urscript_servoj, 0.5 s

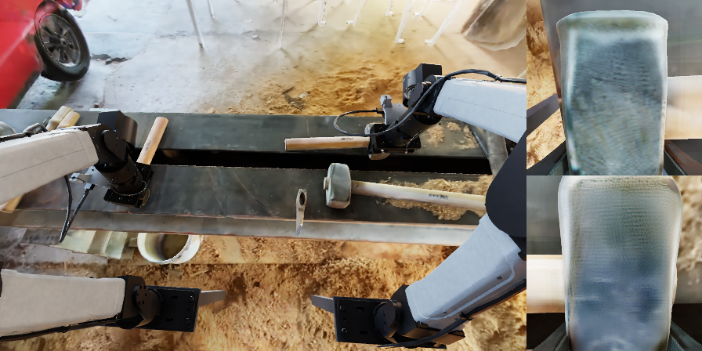R joints -7 114 78 -44 -1 -9, 403 -296 29, 19 0 -98, 4 -100 1, 49. L joints 10 91 48 -45 -14 -74, 244 336 24, 0 24 -97, 100 -8 -2, 47. Camera 51 -6 549, 45 4 -89, 5 -100 -2
servoj([-0.1237, 1.9827, 1.3593, -0.7598, -0.0223, -0.1570]) # right
rq_move(128) # right
servoj([0.1812, 1.5826, 0.8434, -0.7859, -0.2417, -1.2995]) # left
rq_move(132) # left

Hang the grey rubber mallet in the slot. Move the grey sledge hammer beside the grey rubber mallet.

servoj([-0.1228, 1.9485, 1.3747, -0.7058, -0.0350, -0.1524]) # right
rq_move(242) # right
servoj([0.1971, 1.5538, 0.8692, -0.7458, -0.2998, -1.2839]) # left
rq_move(249) # left
